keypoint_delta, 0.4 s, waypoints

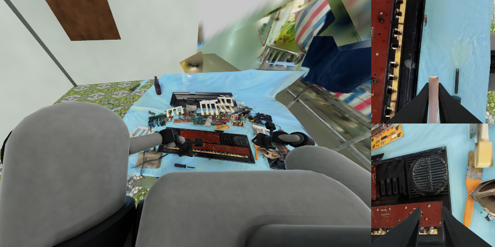R 433 544 365, -7 84 54, 94 23 -24, 27. L 33 586 299, 47 88 -10, -6 -8 -100, 12. Base. Camera 662, 0 72 69, 100 0 0

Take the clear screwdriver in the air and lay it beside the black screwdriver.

R521503508538515490546501477 L527509481473514516475510492 B500500500
